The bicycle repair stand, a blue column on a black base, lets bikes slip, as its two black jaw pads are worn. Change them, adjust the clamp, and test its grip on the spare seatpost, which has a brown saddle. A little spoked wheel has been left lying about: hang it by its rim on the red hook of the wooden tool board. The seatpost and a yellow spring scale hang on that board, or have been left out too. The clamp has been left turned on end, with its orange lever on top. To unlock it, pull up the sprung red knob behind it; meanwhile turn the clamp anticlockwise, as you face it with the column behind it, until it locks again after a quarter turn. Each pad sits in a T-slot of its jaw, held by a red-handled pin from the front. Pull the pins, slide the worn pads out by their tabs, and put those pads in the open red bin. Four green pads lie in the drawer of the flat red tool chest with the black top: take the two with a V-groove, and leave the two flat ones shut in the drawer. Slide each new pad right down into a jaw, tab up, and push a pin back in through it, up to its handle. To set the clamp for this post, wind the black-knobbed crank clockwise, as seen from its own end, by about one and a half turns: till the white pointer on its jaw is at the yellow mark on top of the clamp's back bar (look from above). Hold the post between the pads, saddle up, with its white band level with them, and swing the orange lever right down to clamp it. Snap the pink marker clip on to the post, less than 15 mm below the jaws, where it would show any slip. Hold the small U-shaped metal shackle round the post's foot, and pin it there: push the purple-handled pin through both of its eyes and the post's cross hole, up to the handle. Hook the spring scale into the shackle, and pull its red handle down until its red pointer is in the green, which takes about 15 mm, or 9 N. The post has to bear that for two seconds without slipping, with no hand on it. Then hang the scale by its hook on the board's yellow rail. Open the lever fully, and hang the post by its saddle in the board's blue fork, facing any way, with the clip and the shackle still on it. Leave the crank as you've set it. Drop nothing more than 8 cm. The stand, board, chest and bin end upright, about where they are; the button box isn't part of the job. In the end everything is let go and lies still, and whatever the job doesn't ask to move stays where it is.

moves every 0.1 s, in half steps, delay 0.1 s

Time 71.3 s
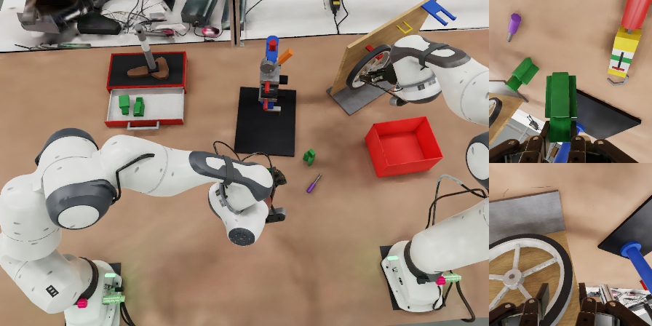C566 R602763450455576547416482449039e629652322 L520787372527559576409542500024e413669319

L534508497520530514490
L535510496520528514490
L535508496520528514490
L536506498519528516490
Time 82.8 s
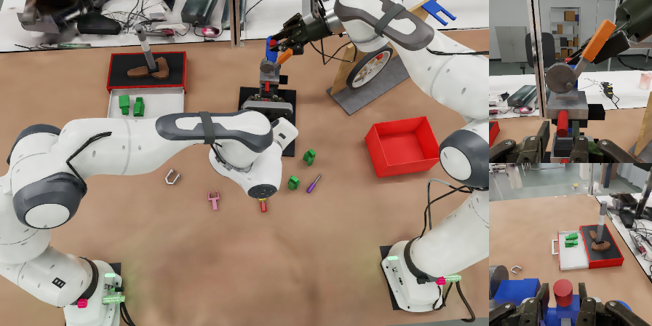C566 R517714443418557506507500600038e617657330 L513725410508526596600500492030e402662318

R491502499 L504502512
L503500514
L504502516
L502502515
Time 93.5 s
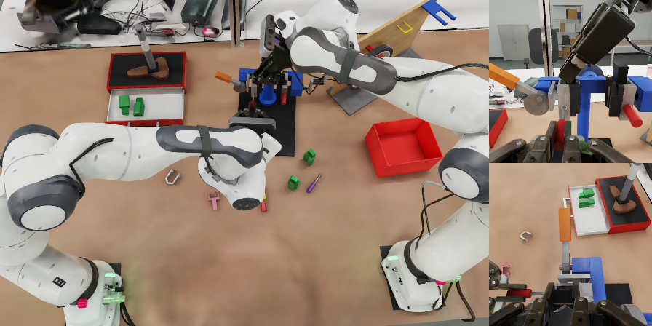C566 R505727422443582504508500600025e613655325 L503739407507526596600500493013e400660317

R499456502
R500444500
R502450501
R500454500
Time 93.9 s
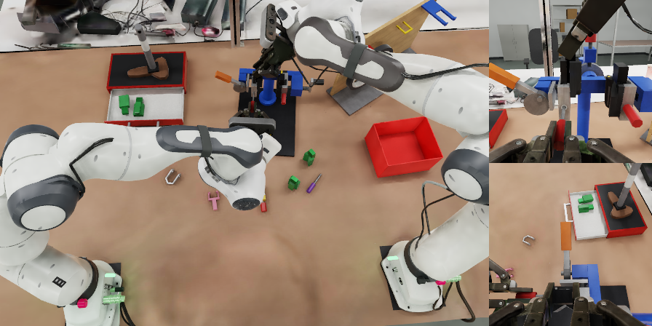C566 R505718423442582505508500600025e614655324 L503739407507526596600500493013e400660317

R500450500
R501470498
R499494497
R498510499
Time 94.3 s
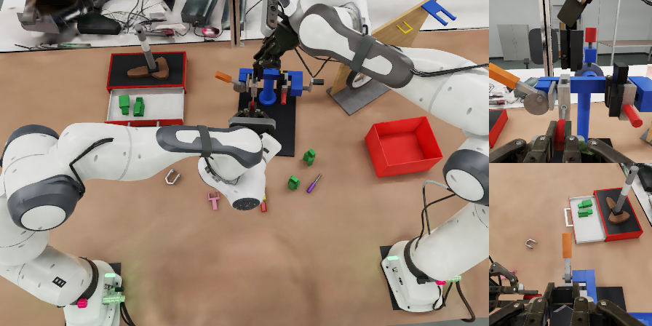C566 R506710423442582504508500600025e615654323 L503739407507526596600500493013e400660317

R497504501
hold
hold
hold
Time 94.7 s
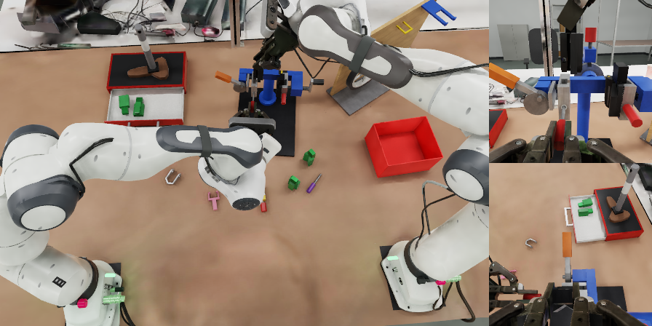C566 R505710423443582504508500600025e615654323 L503739407507526596600500493013e400660317

hold
R502496492501498498490
R508490484502498497490
R524466452502498489490
R540450429503500483490
R544450426505500484490
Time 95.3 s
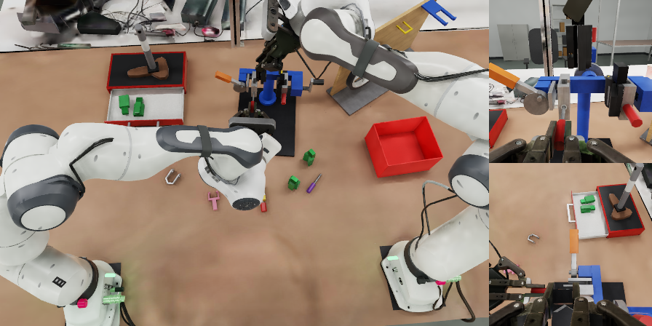C566 R508706417447584505506498600025e617653319 L503739407507526596600500493013e400660317

R540466440504498486490
R532486463502498489490
R539490465501498491490
R554496460501498491490
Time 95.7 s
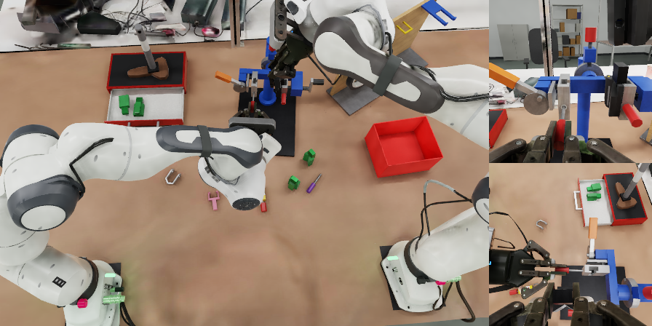C566 R516699405455589507504495600025e623650309 L503739407507526596600500493013e400660317

R546500469500500493490
R545508480500500496490
R553522485501498494490
R556522485
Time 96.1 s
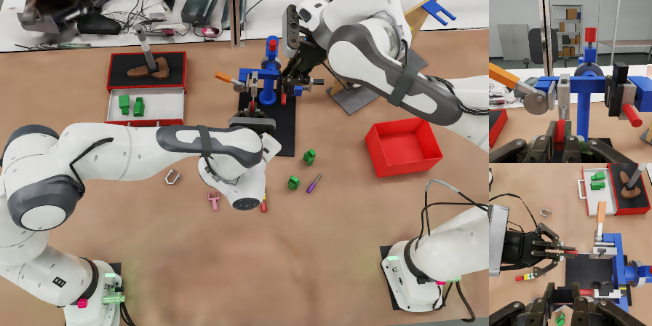C566 R526700400459591507503494600025e627649301 L503739407507526596600500493013e400660317

R553518485499498497490
R553528490
R561538495498498496490
R562532490
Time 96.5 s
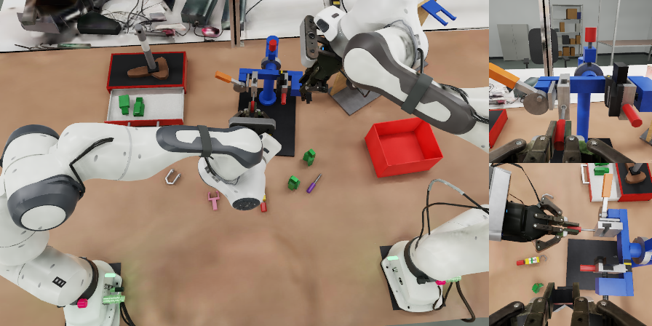C566 R538705398462592506502494600025e632649295 L503739407507526596600500493013e400660317

R558530488499498497490
R561532492
R561534495499498497490
R561534492
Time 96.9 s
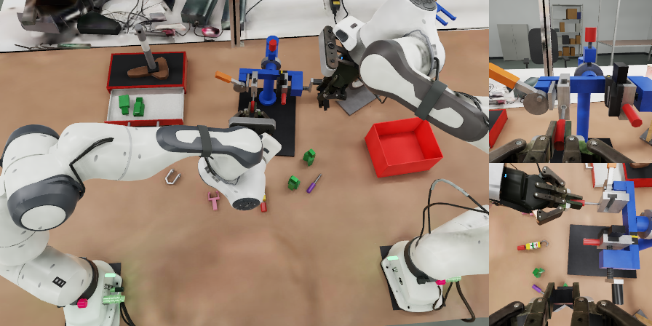C566 R550712396463593505501495600025e636649290 L503739407507526596600500493013e400660317

R561534492499498497490
R560534494
R559536496499498497490
R559536496
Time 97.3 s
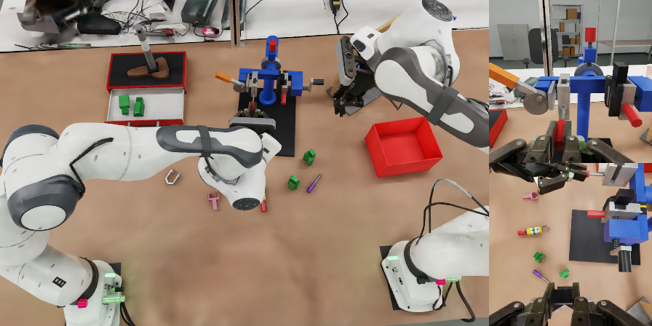C566 R563719395465594504499495600025e639650285 L503739407507526596600500493013e400660317

R558534497
R557536499501498498490
R557540502
R555540502498498499490
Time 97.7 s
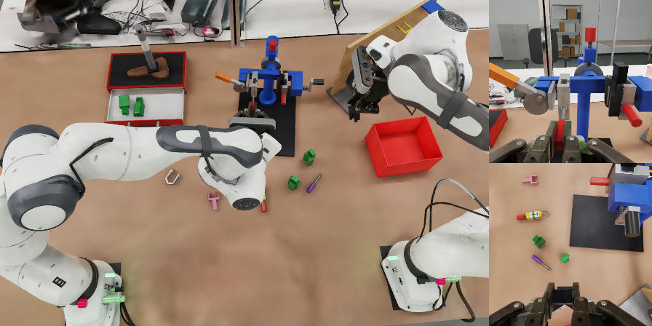C566 R575727395466594504498495600025e642651282 L503739407507526596600500493013e400660317

R556540503
R556538503499498502490
R555540502500496500490
R555540502
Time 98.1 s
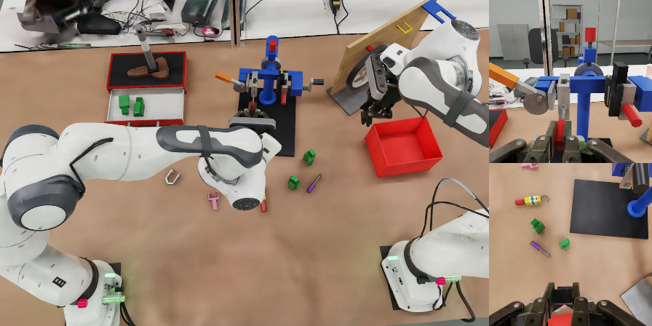C566 R587736396466594502497496600025e643651281 L503739407507526596600500493013e400660317

R554540504498498499490
R555542505
R555542505
R555542505499498502490
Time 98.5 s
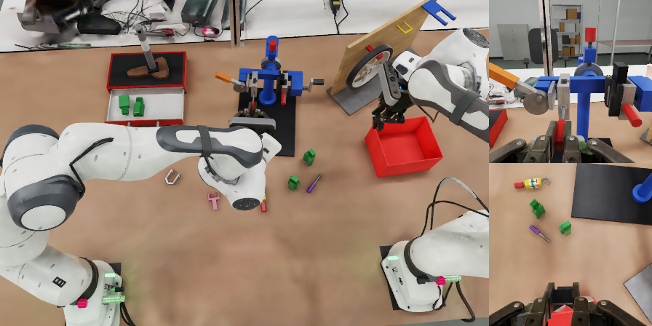C566 R599745397467594501496497600025e643651282 L503739407507526596600500493013e400660317

R554540504
R556542508497498501490
R552542506
R554540504498496499490
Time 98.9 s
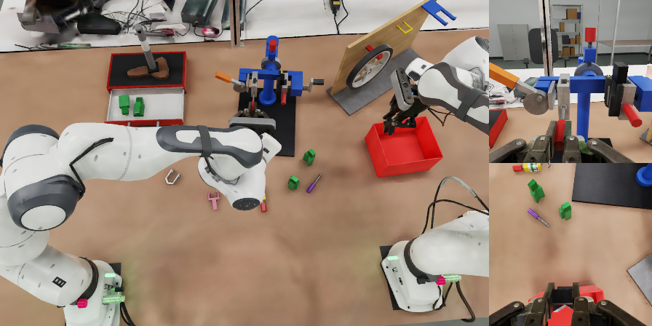C566 R610753398466594499494499600025e643650286 L503739407507526596600500493013e400660317

R555540505
R555540505
R551544505499498502490
R546546504
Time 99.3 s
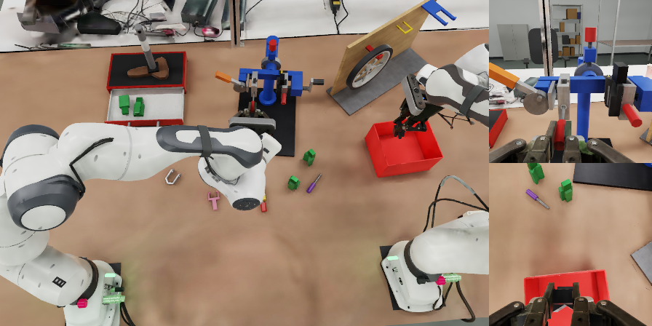C566 R622762399467594498493499600025e643649291 L503739407507526596600500493013e400660317

R534552506
R523556504
R511562502
R503564502
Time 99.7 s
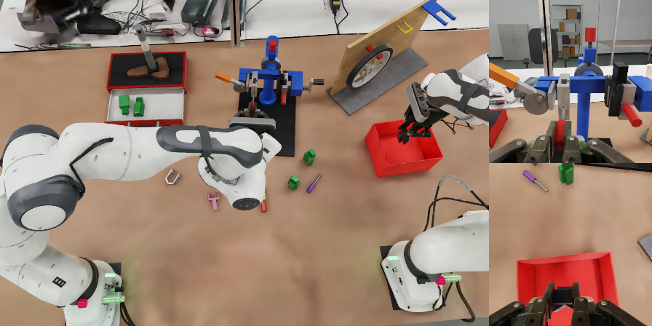C566 R629773399466594497492500600025e642649299 L503739407507526596600500493013e400660317

R499568502
R499564502
R499540502
R498530503
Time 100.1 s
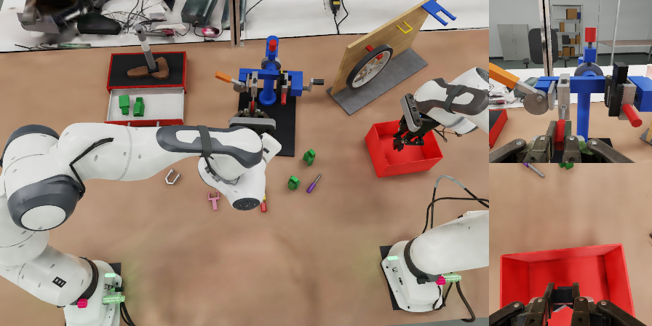C566 R629787399467594497492500600025e639649309 L503739407507526596600500493013e400660317

R497528501
R500536500
R499526502
R498516503
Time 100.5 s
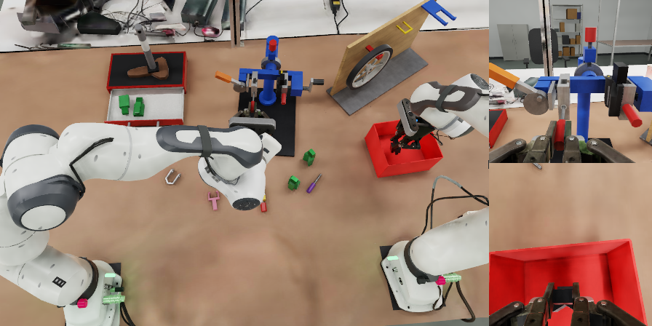C566 R629793399467594497492500600025e636650315 L503739407507526596600500493013e400660317

R499514502
R499518502
R497516501
R496514502
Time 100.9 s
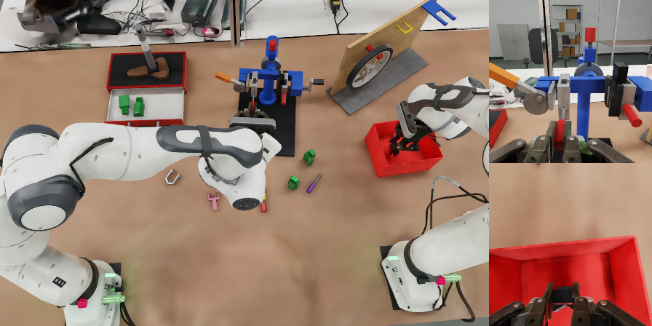C566 R629796399466594497492500600025e635651318 L503739407507526596600500493013e400660317

R499514502
R499512502
R499504502
hold
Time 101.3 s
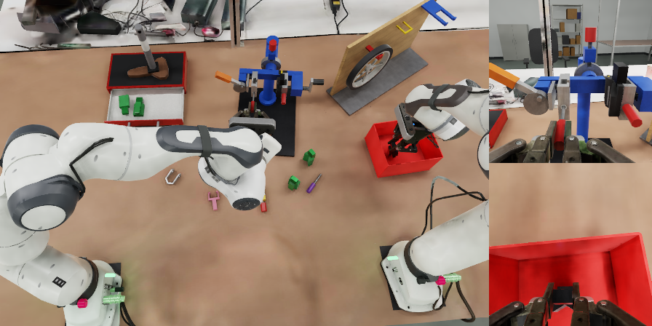C566 R629799399466594497492500600025e634651320 L503739407507526596600500493013e400660317

hold
hold
R498498499500500500515
R498498499500500500515
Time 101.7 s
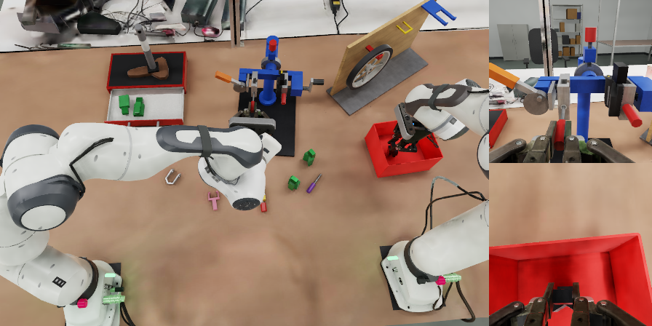C566 R629799399466594498492500600025e634651320 L503739407507526596600500493013e400660317

R498500499500500500515
R500500500498500499508
R500482500
R500462500
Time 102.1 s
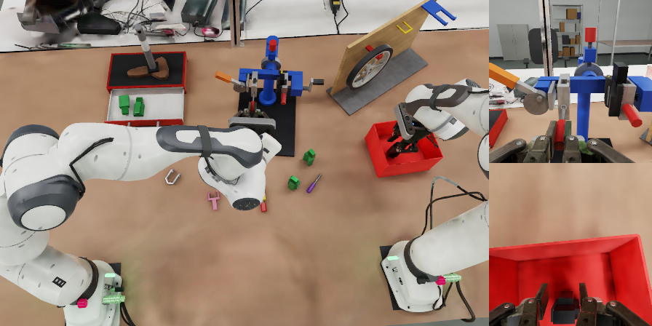C566 R629798399467594497492500600040e635651319 L503739407507526596600500493013e400660317

R498424499
R500400496
R491406492499496502500
R480426490499492502500
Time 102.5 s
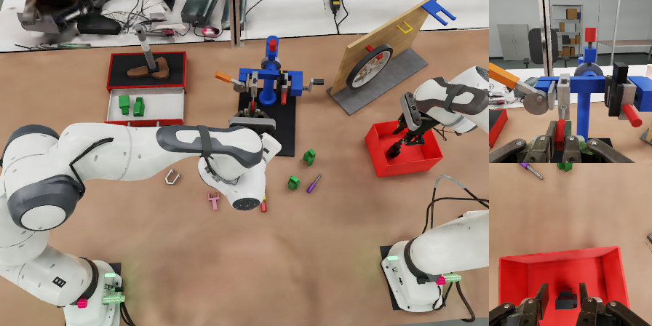C566 R628782400466594498491499600040e639649307 L503739407507526596600500493013e400660317

R465464488497490501500
R454482487496488502500
R443500482495486504500
R438510484497484505500
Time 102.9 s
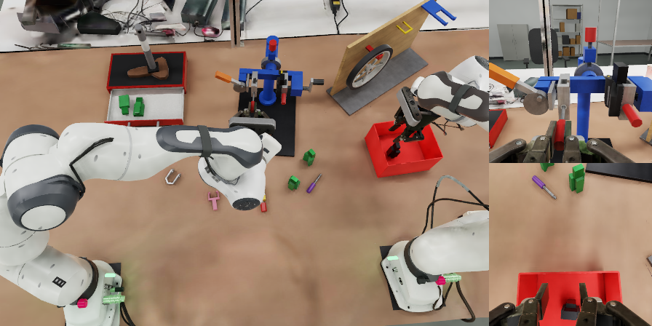C566 R620774397465593493483501599040e641649300 L503739407507526596600500493013e400660317

R435516484497482505500
R435516484497482505500
R435514484496484507500
R433512483496484507500
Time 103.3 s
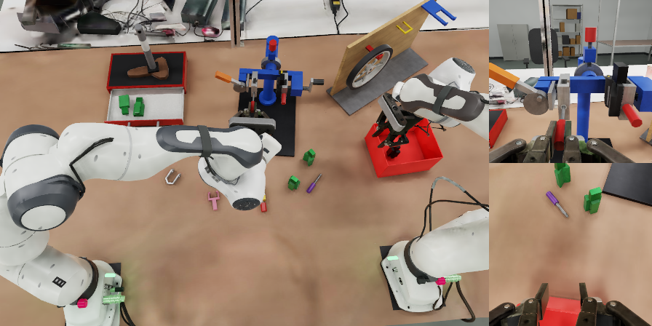C566 R607777393463592486470503595040e639649303 L503739407507526596600500493013e400660317

R436514483496482507500
R435514484496482507500
R435514484496484507500
R437514485498484508500
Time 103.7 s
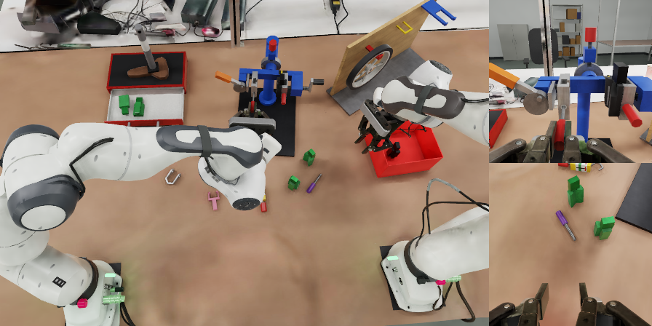C566 R593780388461589478458504591040e635649308 L503739407507526596600500493013e400660317

R435514484498484508500
R435514484495484509500
R433514483495484509500
R434514486495484509500
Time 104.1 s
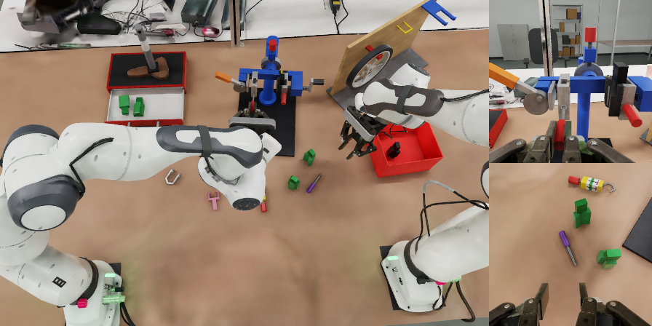C566 R579783384460587471447504584040e630650313 L503739407507526596600500493013e400660317

R435514484496484507500
R435514484495484509500
R433516483495484509500
R435514484495484509500
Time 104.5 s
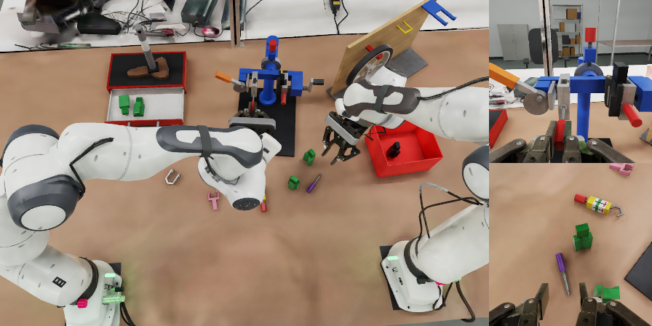C566 R566786380459583463436503577040e623652319 L503739407507526596600500493013e400660317

R460508492497490505500
R466506494497492505500
R467506492496492507500
R457510490496490507500
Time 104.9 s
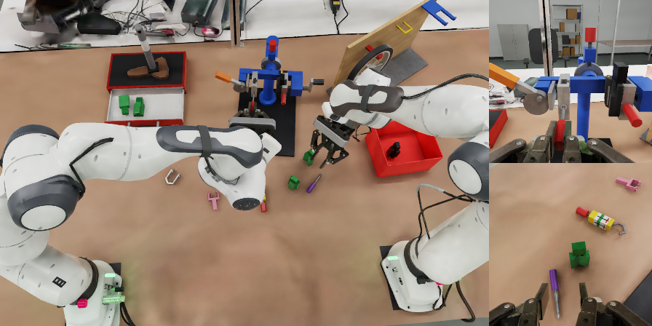C566 R557787378459580457430502571040e618654323 L503739407507526596600500493013e400660317

R473510495499494502500
R481504496499496502500
R481500496500496504500
R477504496498494503500
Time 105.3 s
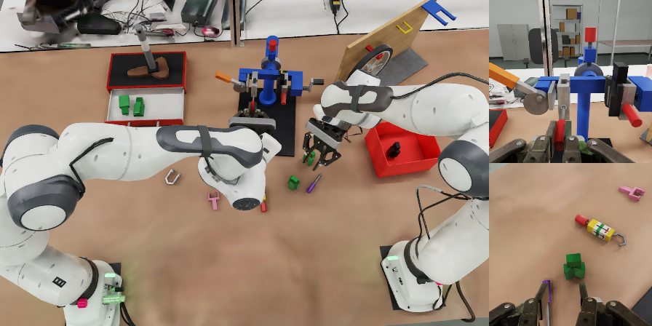C566 R551789376459579454427502568040e615655326 L503739407507526596600500493013e400660317

R482506499
R485504498499496502500
R486502496
R484504495498496503500
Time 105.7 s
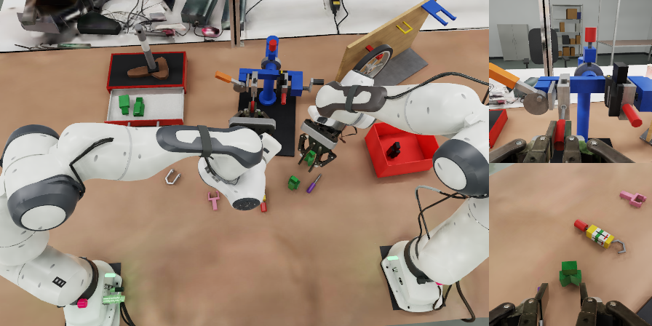C566 R548789375459578452425501566040e613656327 L503739407507526596600500493013e400660317

R485504498
R490502501
R497500501
hold
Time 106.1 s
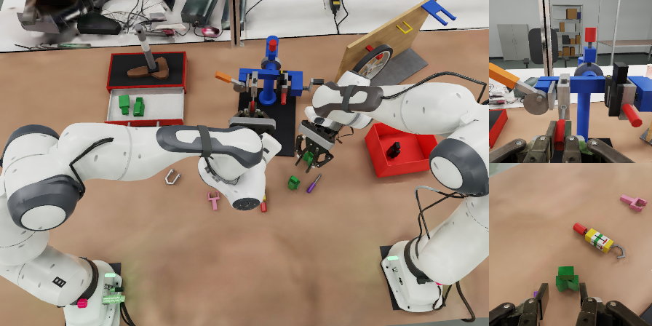C566 R545790375459577451424501564040e612657328 L503739407507526596600500493013e400660317

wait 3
R492508493
R487516487499498502500
R478532478
R475540476501498503500
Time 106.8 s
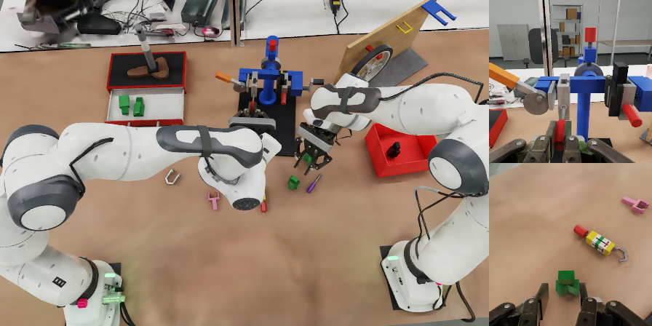C566 R544792373459576450423501564040e611658329 L503739407507526596600500493013e400660317

R477536477
R484528481
R488524486
R486526485
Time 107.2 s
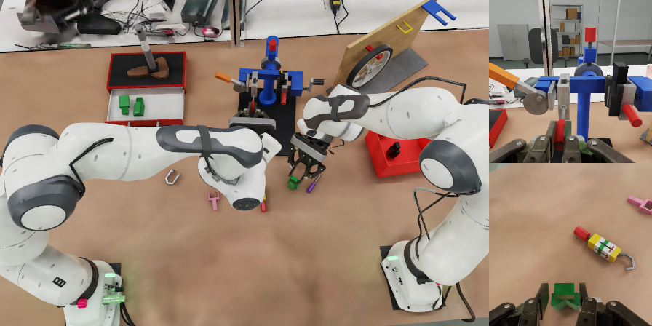C566 R540798368459576450423500563040e607659331 L503739407507526596600500493013e400660317

R491518492500500500461
R496506500500500500461
R500498504500500500464
R499500502500500500474
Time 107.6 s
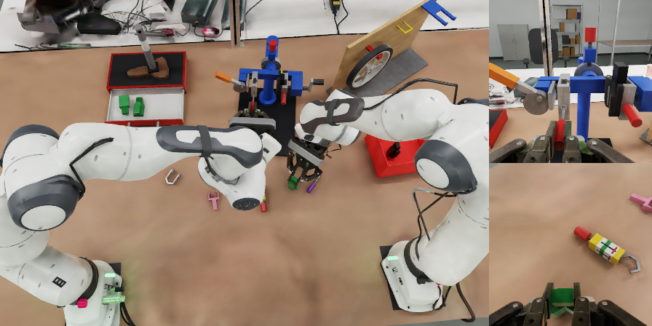C566 R538801366459576450423500563026e606660331 L503739407507526596600500493013e400660317

R500500500500500500476
R500500500500500500476
R500500500500500500476
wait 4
R500490500
R500480500
R501454498
R503436499
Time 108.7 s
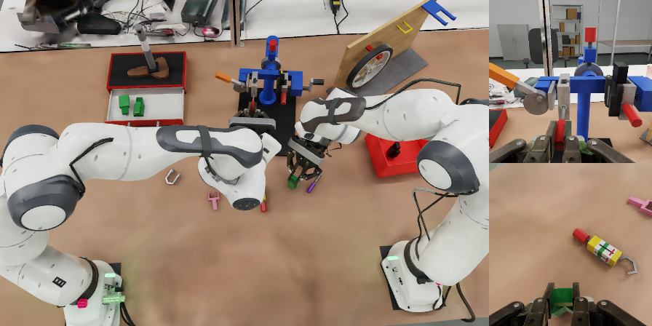C566 R538798367458576450423500564025e607659330 L503739407507526596600500493013e400660317

R503424499
R504424498
R504460498
R504490498
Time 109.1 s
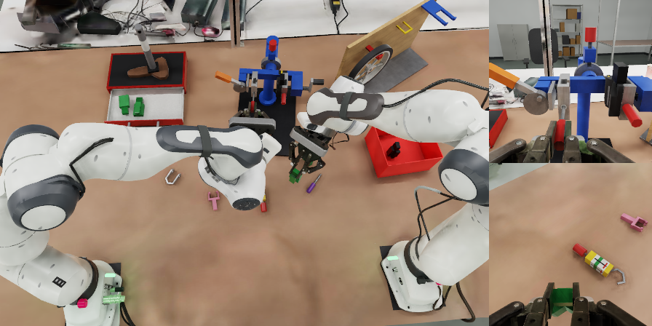C566 R538784367458576450423499564025e613655323 L503739407507526596600500493013e400660317

R503510499
R501504503
R498496503
hold
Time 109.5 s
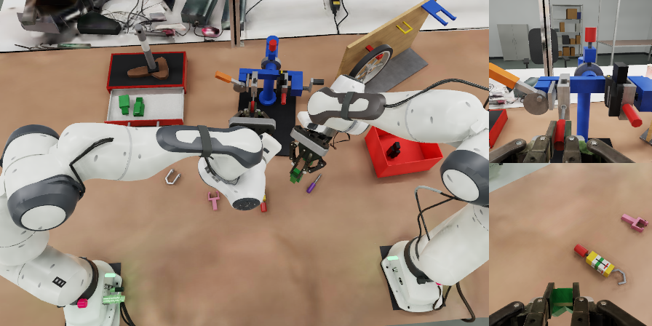C566 R538784366459576450423500563025e614654322 L503739407507526596600500493013e400660317

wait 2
R500482500
R499466502501504498490
R498426503502508497490
R498402503502510497490
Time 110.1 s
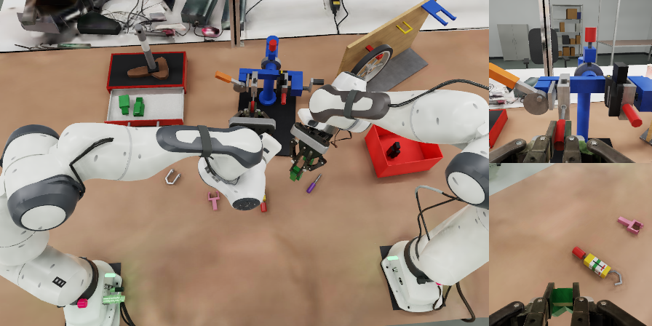C566 R538778367458576451424500565025e617653319 L503739407507526596600500493013e400660317

R500388504502512497490
R501394505502512497490
R499398506501512494490
R497394505501512494490
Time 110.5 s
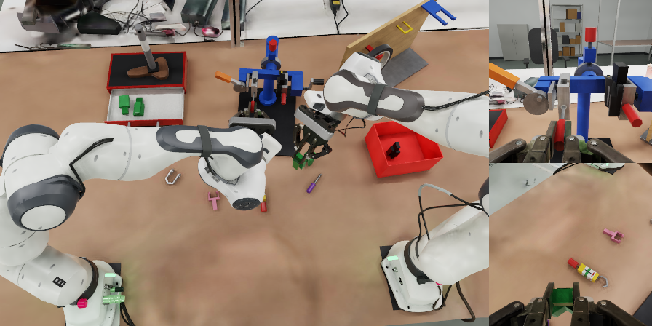C566 R537755368455578457431500572025e626649308 L503739407507526596600500493013e400660317

R496392507503510495490
R499394506502510497490
R497400510500512496490
R494404510500514496490
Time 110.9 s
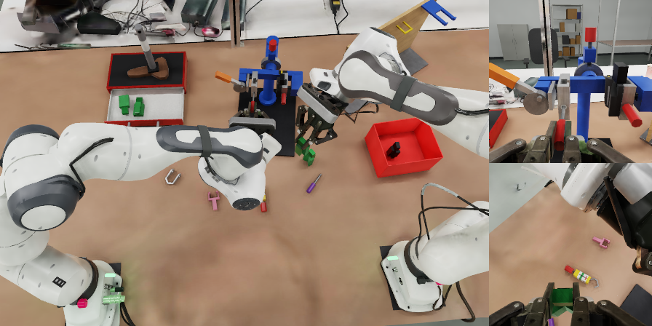C566 R536732370454580462437501578025e633648300 L503739407507526596600500493013e400660317

R490412517502514497490
R488418521502514497490
R485428526502514497490
R483434529502514497490
